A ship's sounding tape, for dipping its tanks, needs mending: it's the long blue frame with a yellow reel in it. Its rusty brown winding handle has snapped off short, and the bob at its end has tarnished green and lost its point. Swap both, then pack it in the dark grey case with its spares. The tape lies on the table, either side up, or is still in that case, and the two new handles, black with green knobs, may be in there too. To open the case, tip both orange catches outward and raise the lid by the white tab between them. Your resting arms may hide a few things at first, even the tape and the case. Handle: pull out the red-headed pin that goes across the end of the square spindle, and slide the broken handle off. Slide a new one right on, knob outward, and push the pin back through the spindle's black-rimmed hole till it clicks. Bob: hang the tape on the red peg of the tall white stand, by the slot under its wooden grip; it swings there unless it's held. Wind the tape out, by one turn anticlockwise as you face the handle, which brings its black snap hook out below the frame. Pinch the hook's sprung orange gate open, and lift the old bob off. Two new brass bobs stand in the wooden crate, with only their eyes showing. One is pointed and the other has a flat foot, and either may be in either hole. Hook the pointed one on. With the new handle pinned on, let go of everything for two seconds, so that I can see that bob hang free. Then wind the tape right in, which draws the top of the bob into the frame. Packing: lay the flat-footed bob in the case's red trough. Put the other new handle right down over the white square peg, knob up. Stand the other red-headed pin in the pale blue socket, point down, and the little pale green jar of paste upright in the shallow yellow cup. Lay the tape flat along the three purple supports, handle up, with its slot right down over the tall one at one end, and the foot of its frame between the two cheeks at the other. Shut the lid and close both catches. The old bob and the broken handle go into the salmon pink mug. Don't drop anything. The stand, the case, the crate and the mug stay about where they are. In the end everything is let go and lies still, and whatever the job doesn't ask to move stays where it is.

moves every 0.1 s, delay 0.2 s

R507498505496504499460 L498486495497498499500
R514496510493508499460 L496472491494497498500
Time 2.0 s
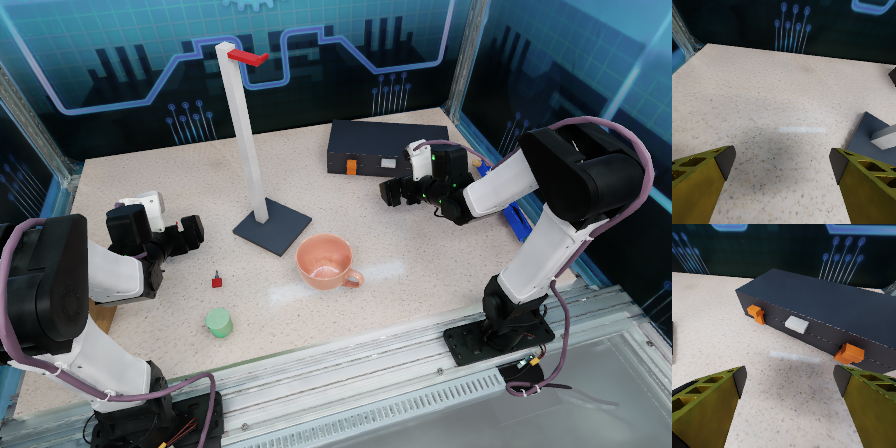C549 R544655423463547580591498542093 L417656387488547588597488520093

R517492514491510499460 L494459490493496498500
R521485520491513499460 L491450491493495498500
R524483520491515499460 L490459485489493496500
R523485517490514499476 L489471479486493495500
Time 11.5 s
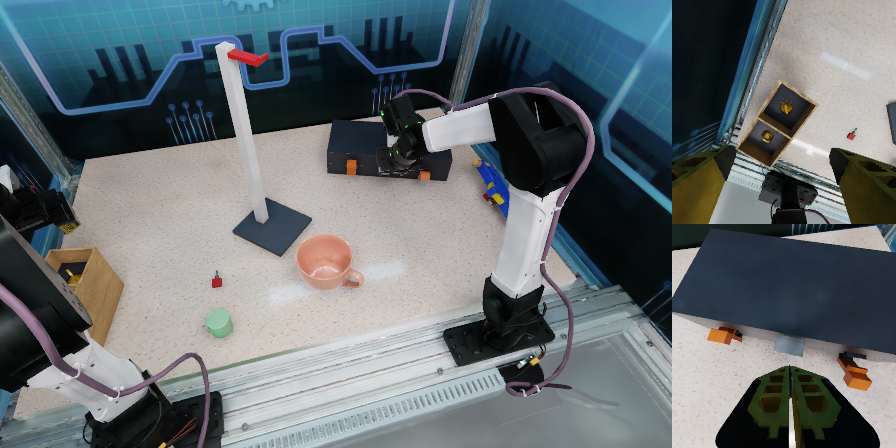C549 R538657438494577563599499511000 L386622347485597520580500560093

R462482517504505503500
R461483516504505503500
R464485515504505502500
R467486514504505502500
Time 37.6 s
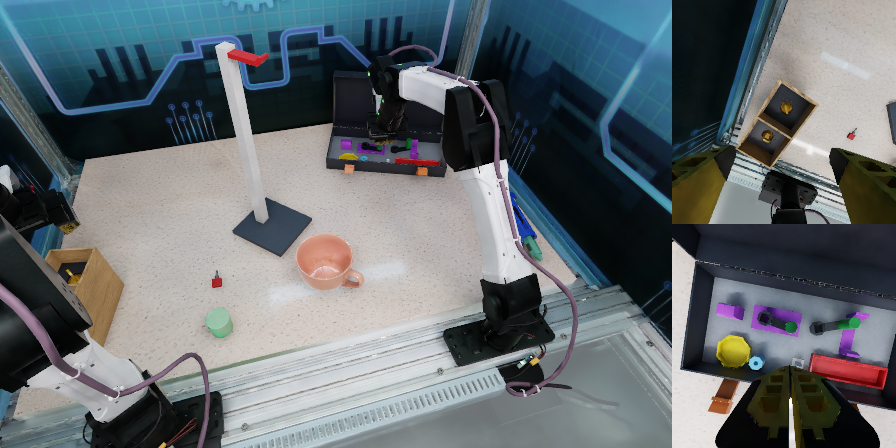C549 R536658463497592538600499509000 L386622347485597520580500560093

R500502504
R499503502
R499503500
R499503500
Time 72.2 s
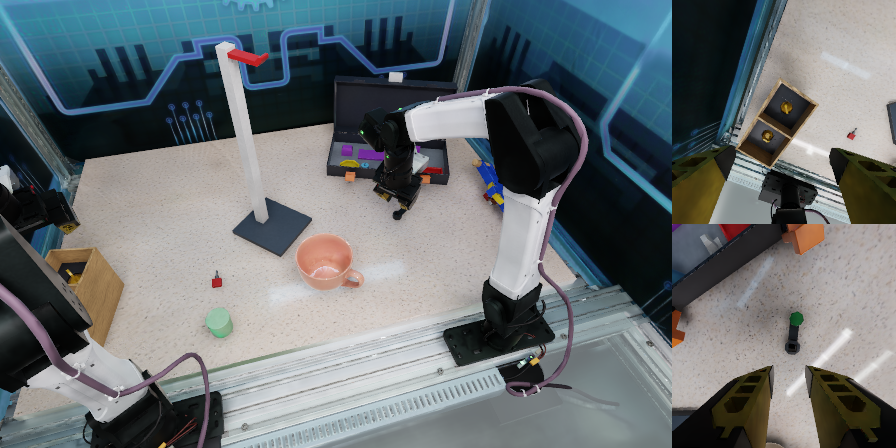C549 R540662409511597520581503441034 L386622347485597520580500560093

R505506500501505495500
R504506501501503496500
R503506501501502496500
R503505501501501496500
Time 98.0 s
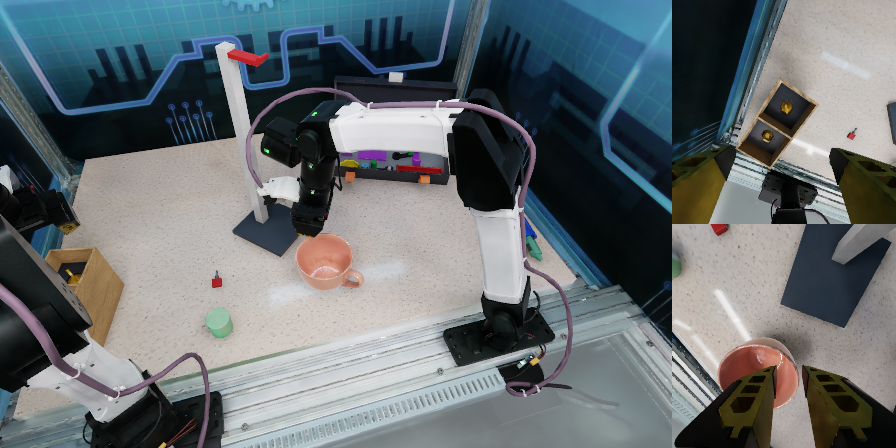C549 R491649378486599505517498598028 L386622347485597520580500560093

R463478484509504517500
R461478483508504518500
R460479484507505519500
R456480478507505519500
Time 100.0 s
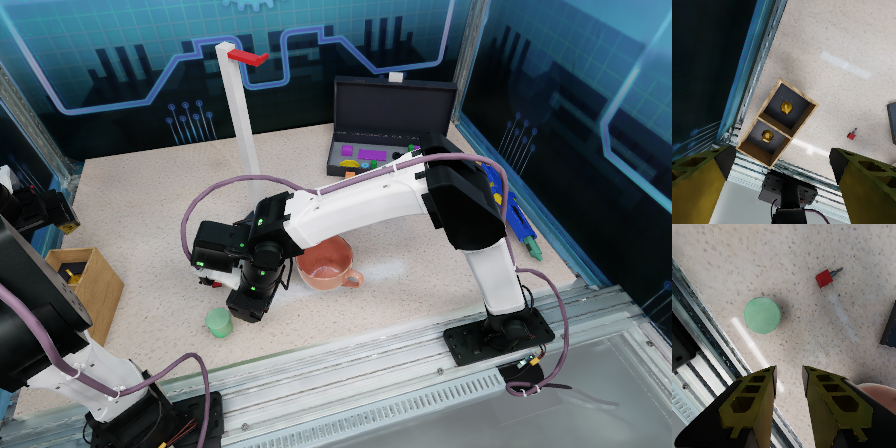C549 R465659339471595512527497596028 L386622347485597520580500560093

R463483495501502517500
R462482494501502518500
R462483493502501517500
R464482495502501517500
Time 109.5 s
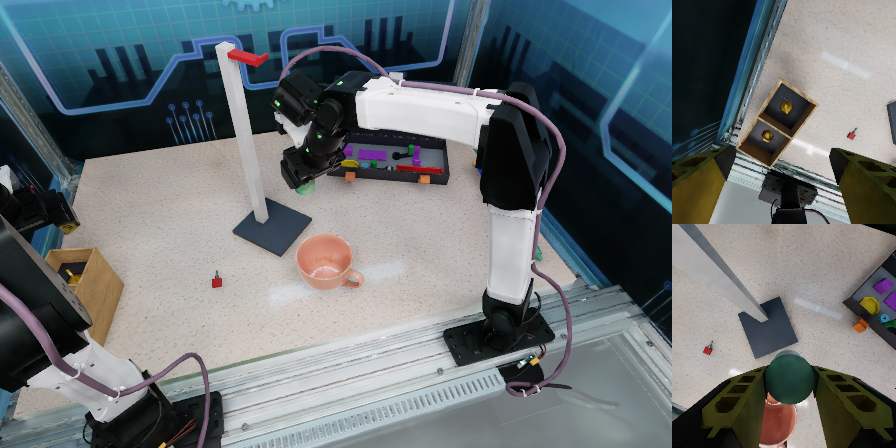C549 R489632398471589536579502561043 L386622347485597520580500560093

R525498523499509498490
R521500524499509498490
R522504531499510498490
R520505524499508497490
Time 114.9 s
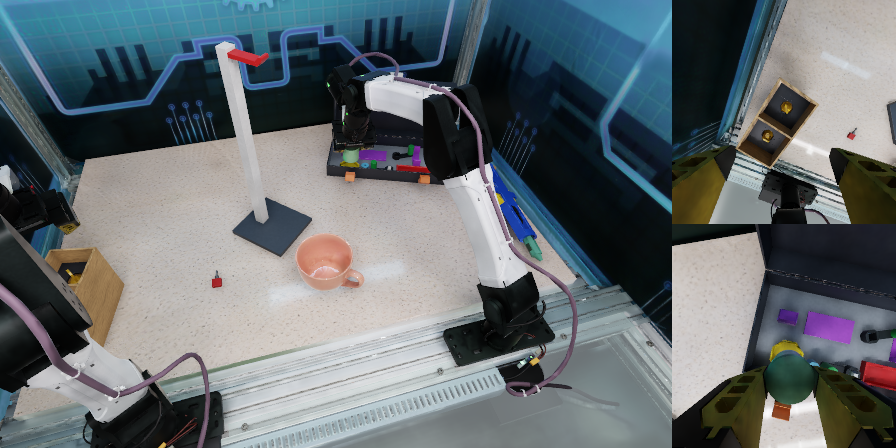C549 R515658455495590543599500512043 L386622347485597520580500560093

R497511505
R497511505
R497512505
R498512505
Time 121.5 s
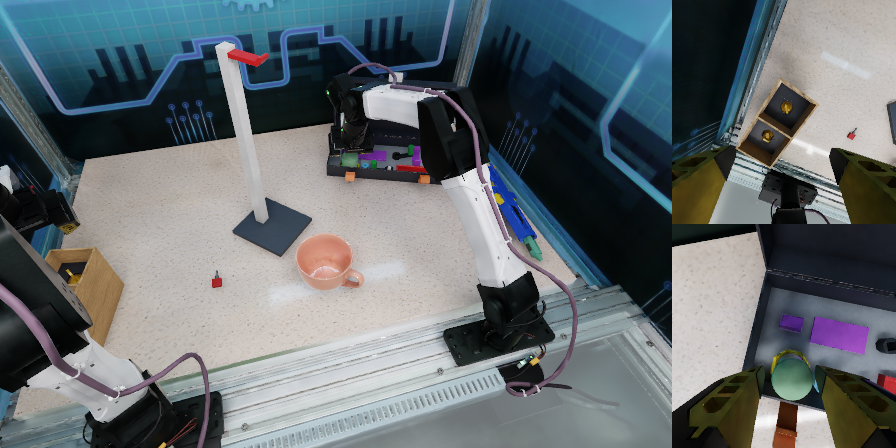C549 R513662458493588546599501511055 L386622347485597520580500560093

R495466461501499499500
R491459453504500500500
R489456452506501501500
R488460455508502502500
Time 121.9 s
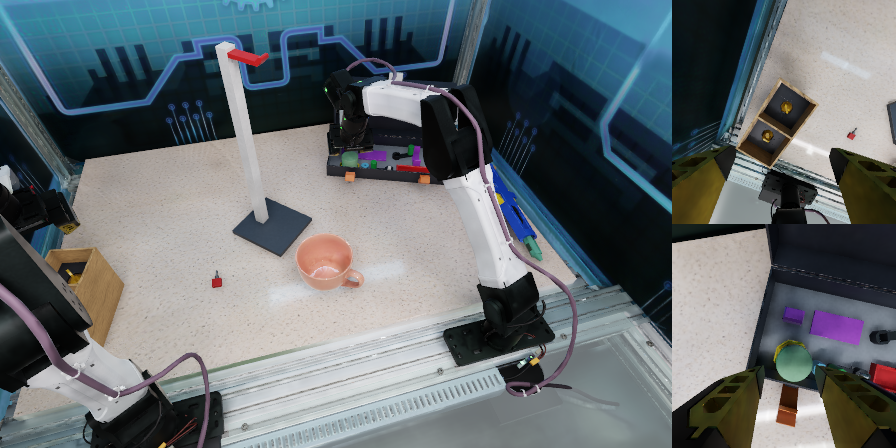C549 R512658452494589544599500514055 L386622347485597520580500560093

R489466459509503502500
R488471461510504503500
R485472463511504503500
R484471464511504504500
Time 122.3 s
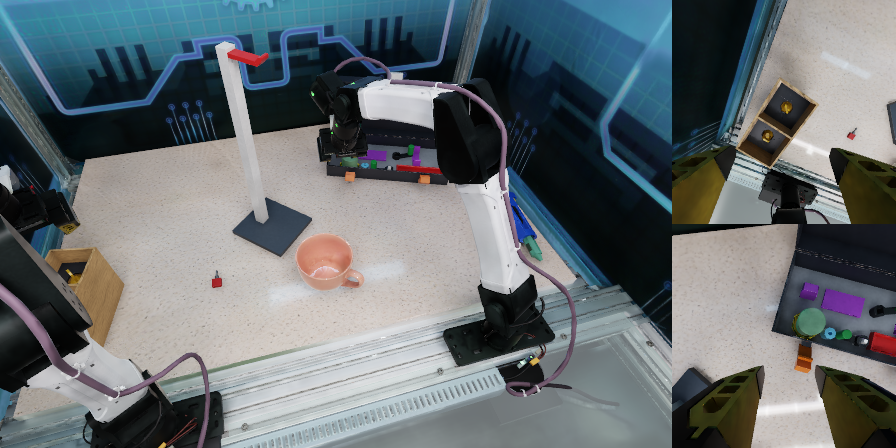C549 R507651437493588547599499517055 L386622347485597520580500560093

R484470465512504505500
R485471465512504505500
R485473465512505505500
R484474466512505505500
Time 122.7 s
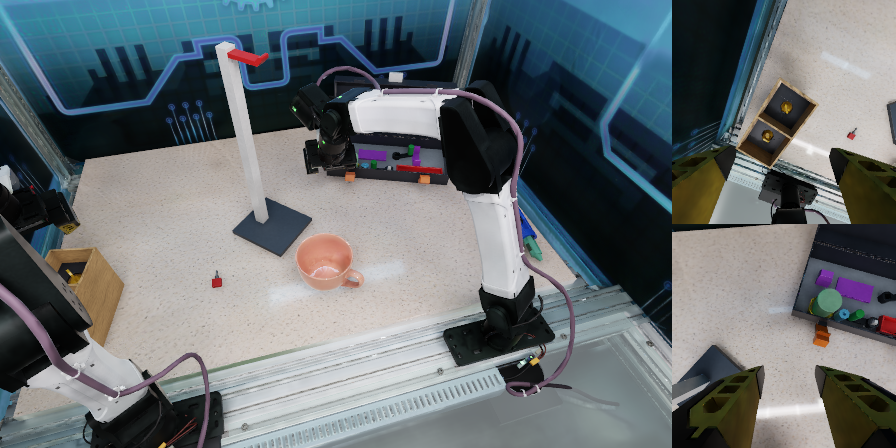C549 R499648424491586551598499519055 L386622347485597520580500560093

R483476465511505505500
R484478466511505505500
R485479466511505505500
R486481466511505505500
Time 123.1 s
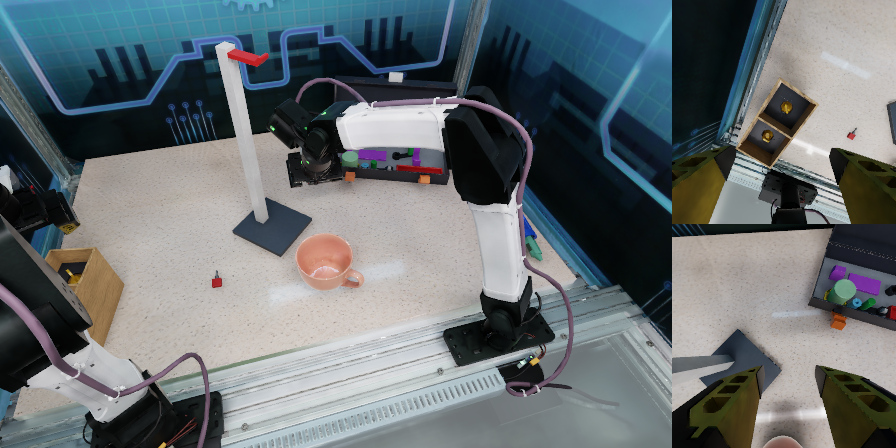C549 R491645412489582556598499521055 L386622347485597520580500560093

R485482466511506505500
R485483467511506505500
R484486468511506504500
R483489470510505503500
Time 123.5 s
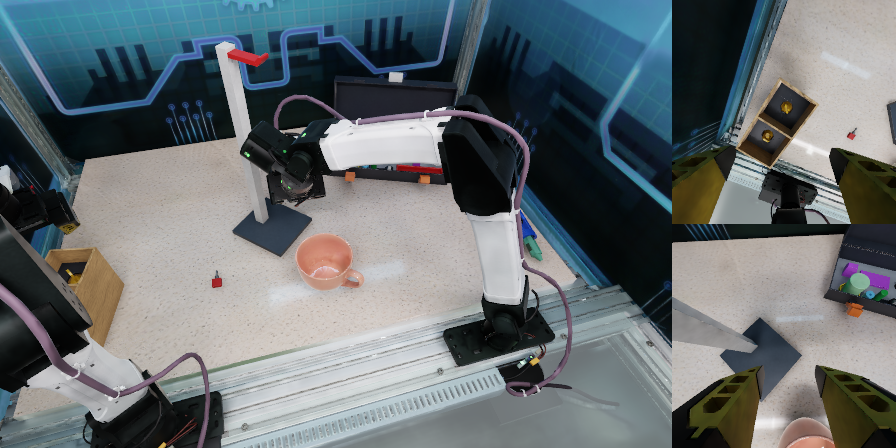C549 R482643399486578562598500522055 L386622347485597520580500560093

R482493471510505502500
R481499471510505501500
R482502471509505500500
R482502472509505500500
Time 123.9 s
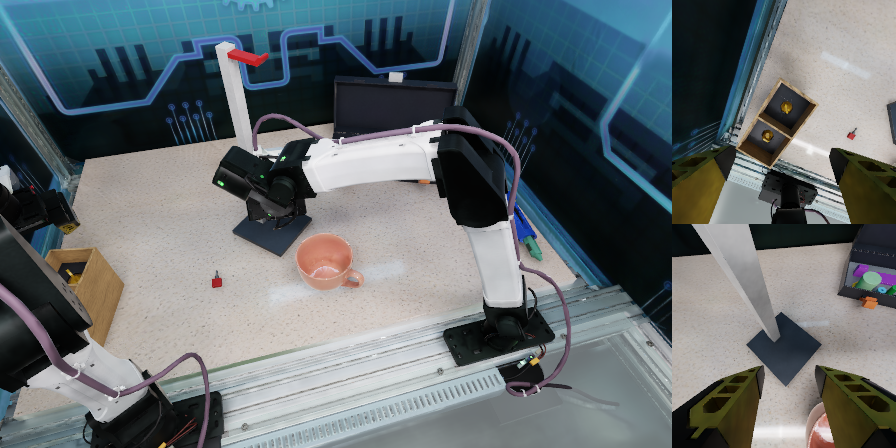C549 R472641388482572567597503523055 L386622347485597520580500560093

R482502473509505500500
R482502474510505500500
R482504474510505499500
R482506476510505499500
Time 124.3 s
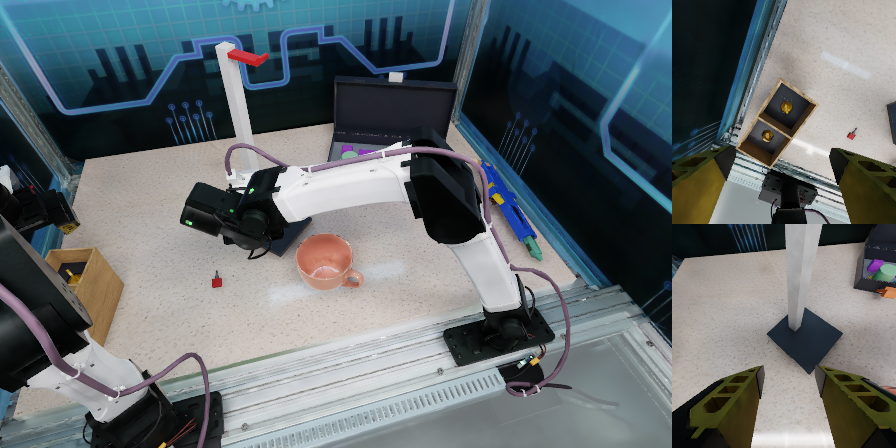C549 R462644377480568571597504524055 L386622347485597520580500560093

R483508477510504498500
R484509479510504498500
R485509481510504498500
R486509483510504497500
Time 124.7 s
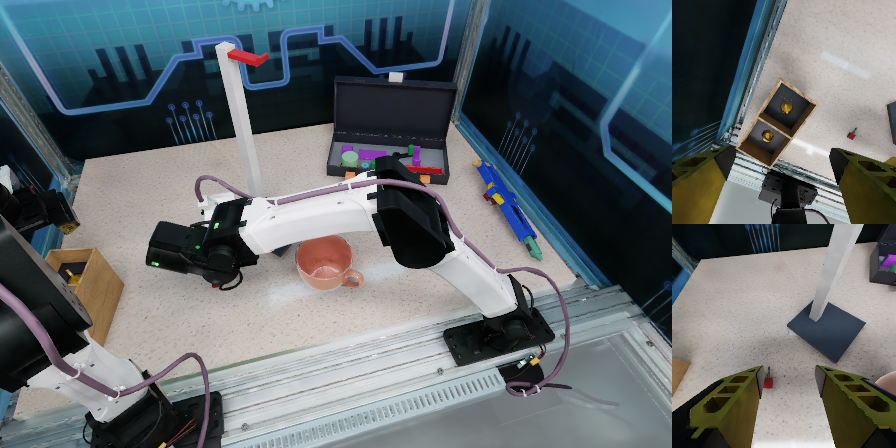C549 R451647368478563574597505524055 L386622347485597520580500560093

R489509486509504497500
R492509488509503496500
R501512493508503495500
R506515496507503495500
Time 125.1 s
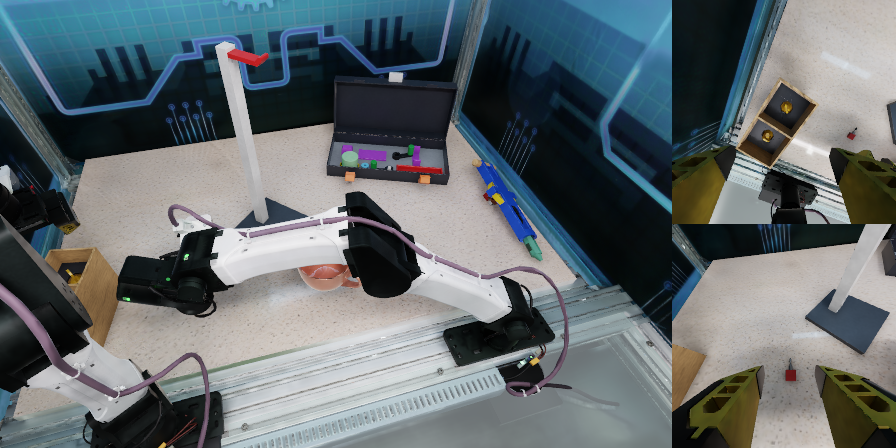C549 R441652361477560577597507523055 L386622347485597520580500560093

R511516500507503495500
R510514501506503497500
R509513502506502497500
R509511501505502497500
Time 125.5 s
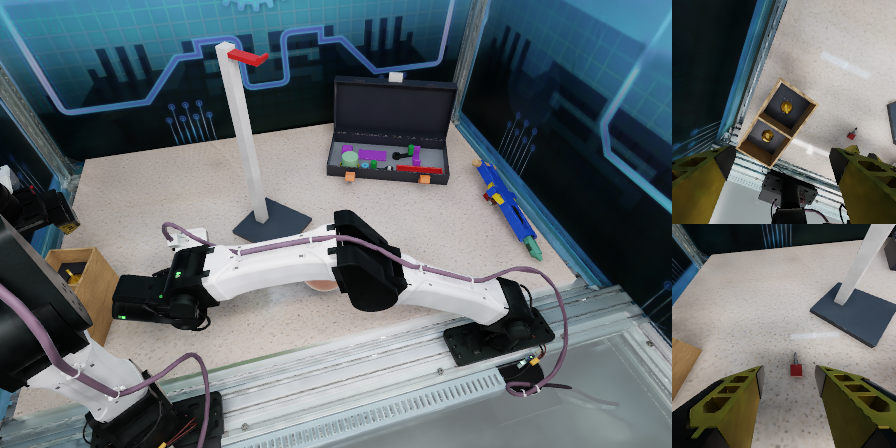C549 R440657359479559578597504523055 L386622347485597520580500560093

R507509501505502498500
R506509501505502499500
R506512501505502499500
R507515501505502498500
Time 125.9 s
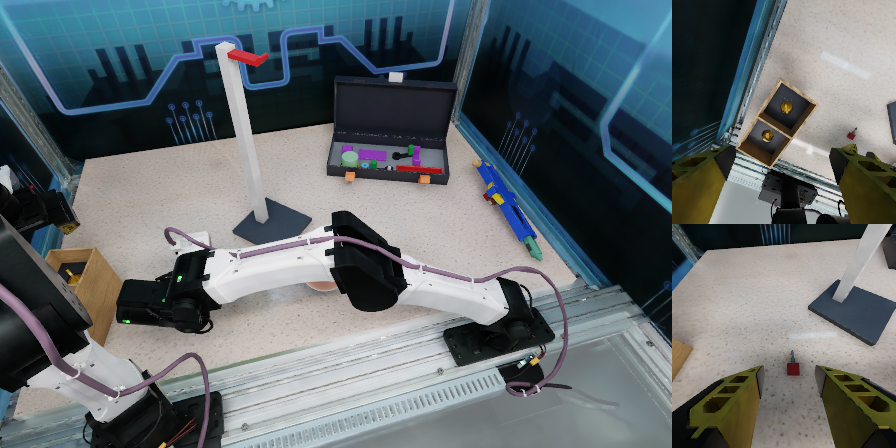C549 R440659359480559579597503523055 L386622347485597520580500560093

R507515501505502498500
R507512501505502498500
R507510501505502498500
R508507501505502498500
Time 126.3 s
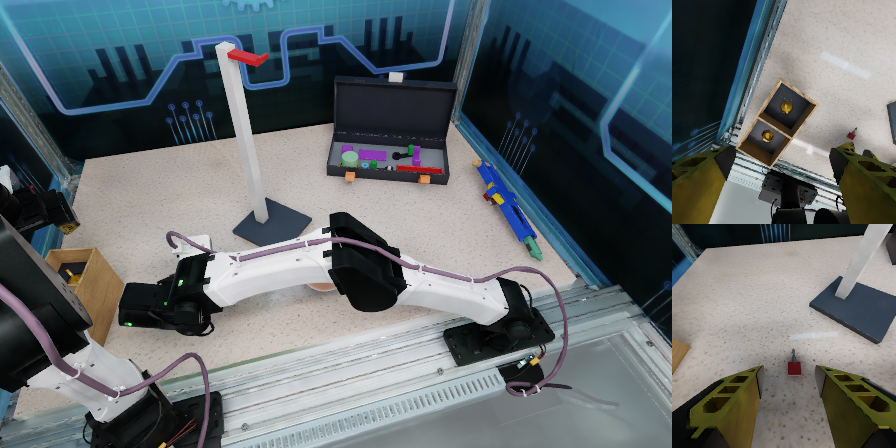C549 R440662359480559578597503523055 L386622347485597520580500560093

R508506501505502498500
R508506501505502498500
R508505501505502498500
R506504500505501498500
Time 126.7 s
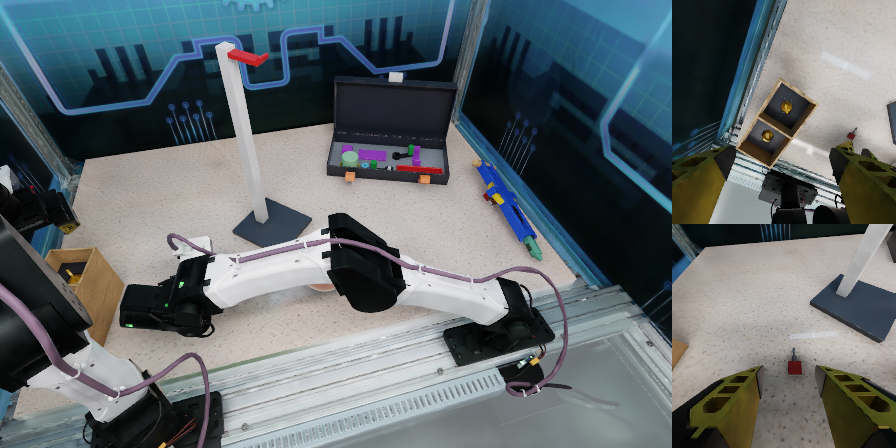C549 R440663360480558579597503522055 L386622347485597520580500560093

R504501500503501499500
hold
hold
hold
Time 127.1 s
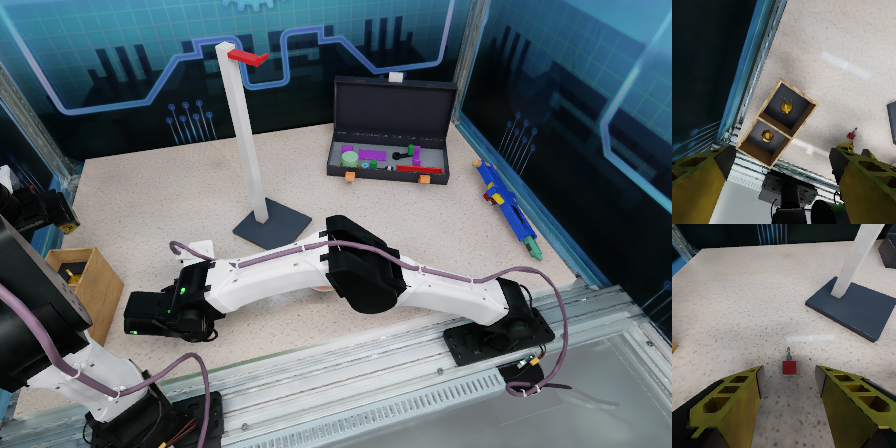C549 R442664360482556581598501521055 L386622347485597520580500560093

hold
hold
R500506504500500499482
R499511508500500499482
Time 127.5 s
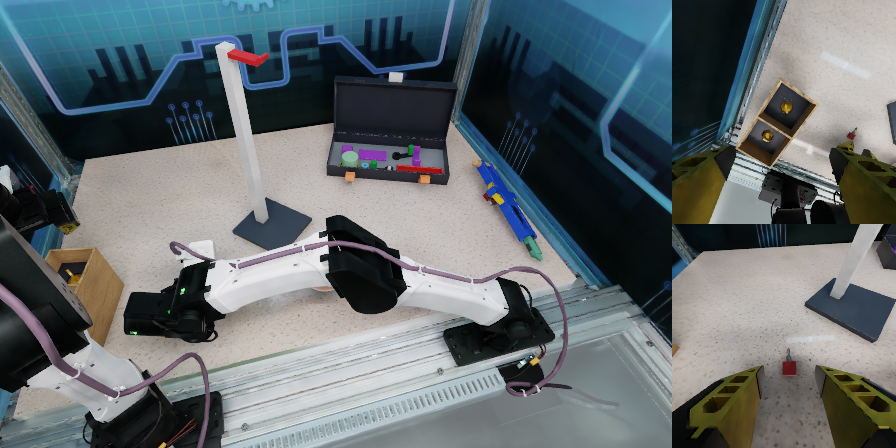C549 R442664360482555582598501521055 L386622347485597520580500560093

R499516511500499499490
R498517512
R497511510
R494505511
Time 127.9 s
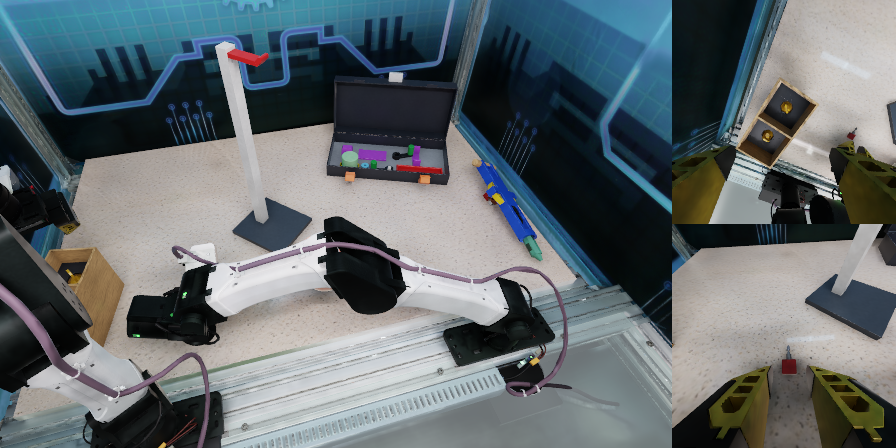C549 R442667360482555582598500521037 L386622347485597520580500560093

R495505511
R497506510
R498509509
R499510508
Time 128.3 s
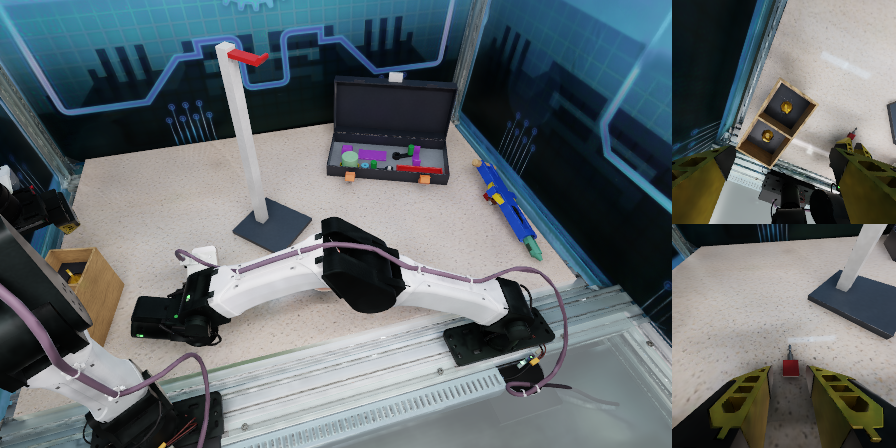C549 R441669361481555582598502522036 L386622347485597520580500560093

R499511507
R500511507
R500508507
R500505507
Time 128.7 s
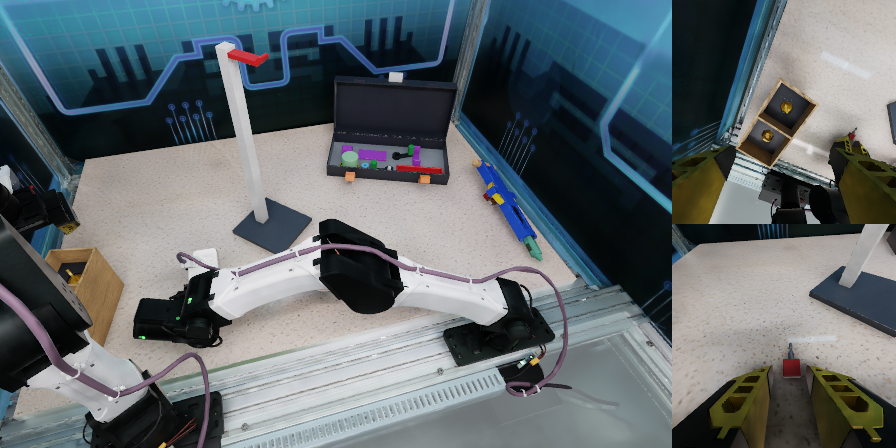C549 R441672361481555582598502522036 L386622347485597520580500560093

R499503507
R499502508
R499502508
R499502507
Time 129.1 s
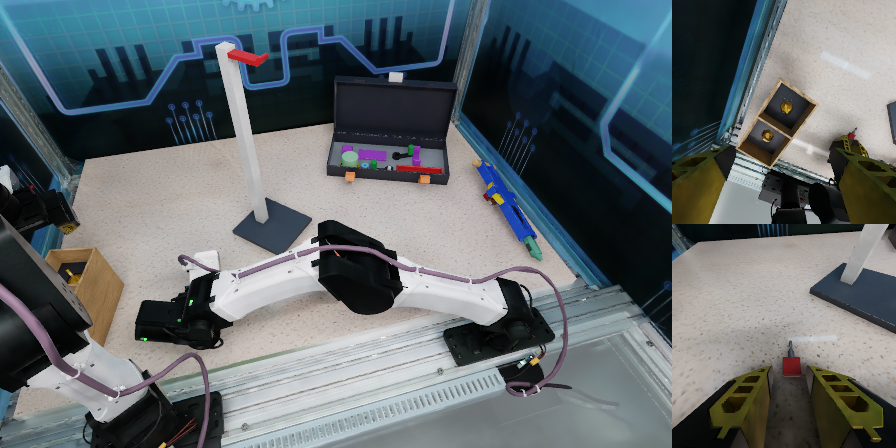C549 R441673361481554582598502522036 L386622347485597520580500560093

R500502506
R499501503
hold
R499500498
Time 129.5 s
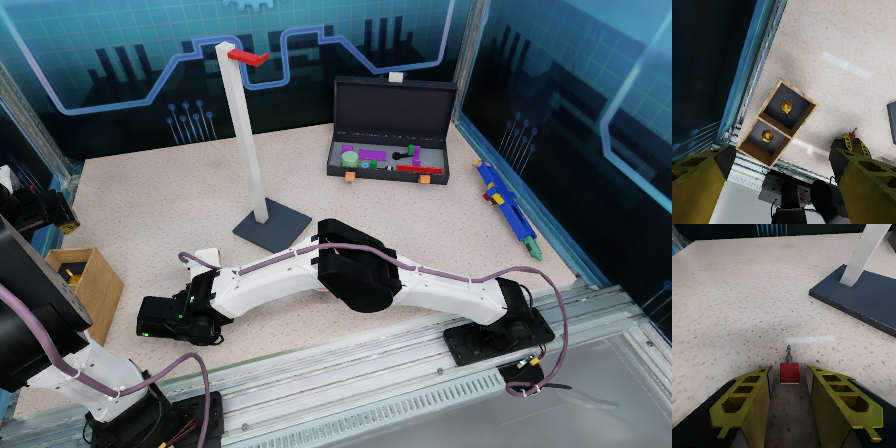C549 R441673363482554582598500522036 L386622347485597520580500560093

R499500498
R499500498
hold
hold
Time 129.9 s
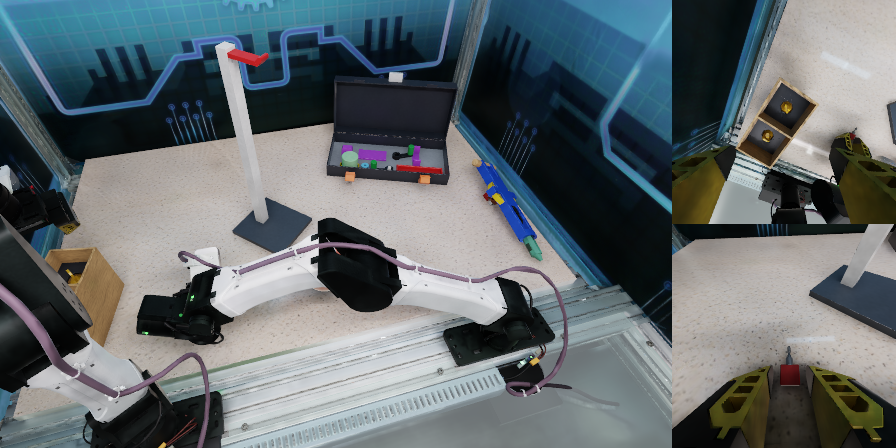C549 R441673363482555582598500522036 L386622347485597520580500560093

hold
hold
R500499499500500501464
R500499499500500501464
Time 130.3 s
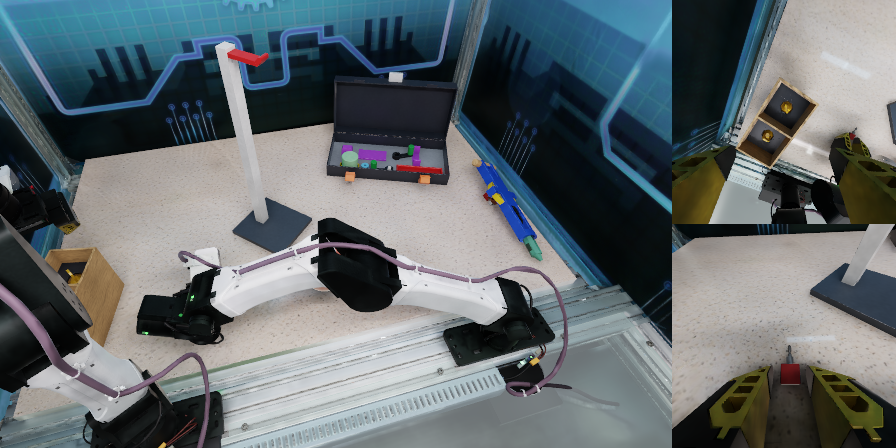C549 R441674363481555581597500522036 L386622347485597520580500560093

R500499500500500500482
R500499499500500500482
R500499499500500500482
hold
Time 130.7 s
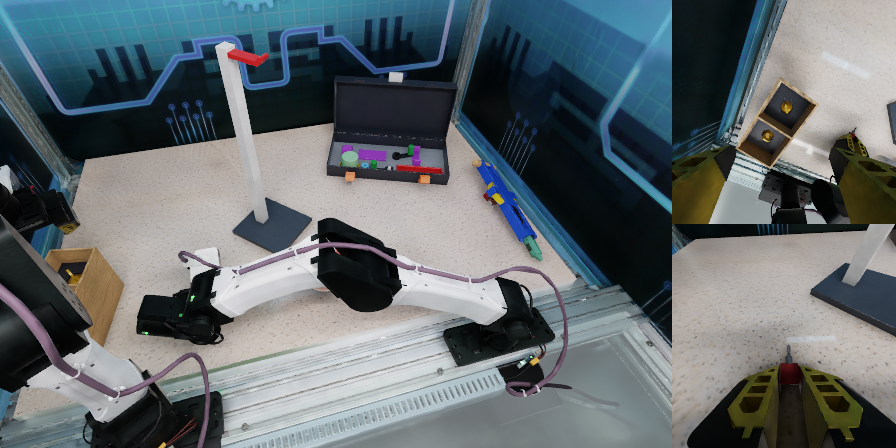C549 R441674363481555581598501522019 L386622347485597520580500560093

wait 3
R501491500
R501484500
R501475500
R502466501
R506453502
R508440502
R514430507498502505490
R521429512497504507490
R531442519495507507490
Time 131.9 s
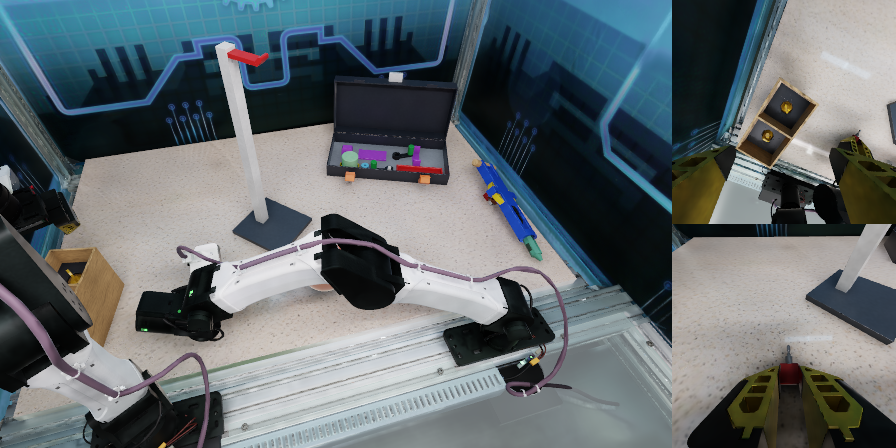C549 R443668363482556581597498522019 L386622347485597520580500560093

R537457526492510508490
R540469529491511509490
R528477521493509508490
R525475519492509510490
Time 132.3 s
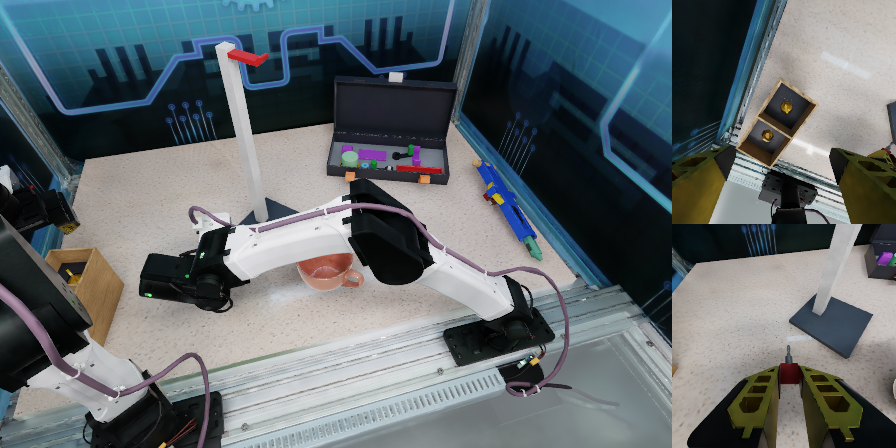C549 R451654368484559579598504517019 L386622347485597520580500560093

R524472518491509513490
R531470521490510514490
R532467528489513516490
R530467530489514518490
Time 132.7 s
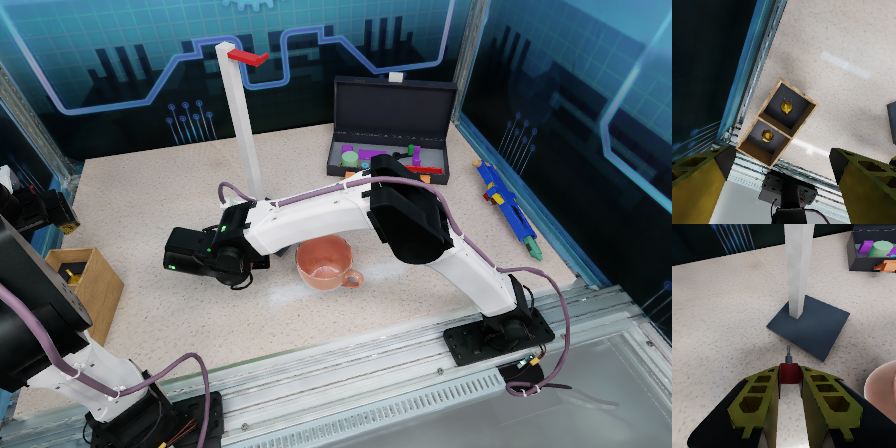C549 R461653374489565575599507508019 L386622347485597520580500560093

R525473524490512517490
R526477522490512516490
R525477523489512517490
R522477521490511516490
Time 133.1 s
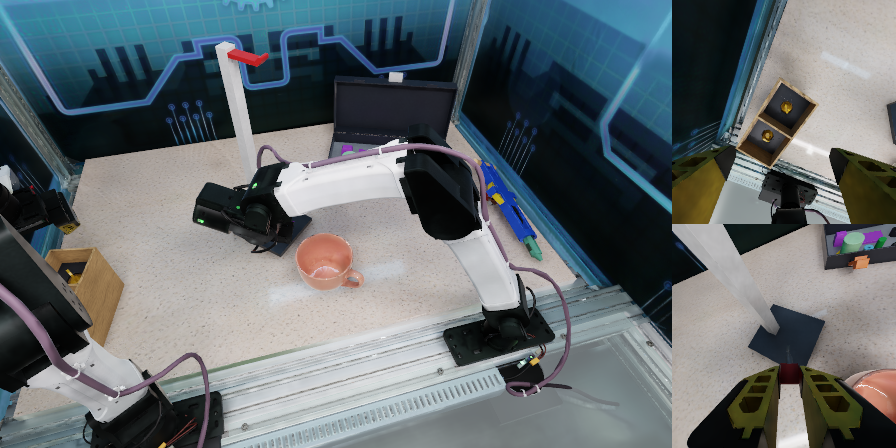C549 R472647384493572569598517493019 L386622347485597520580500560093

R523477524490512517490
R524477524489513518490
R520480519491511516490
R522480521490512516490
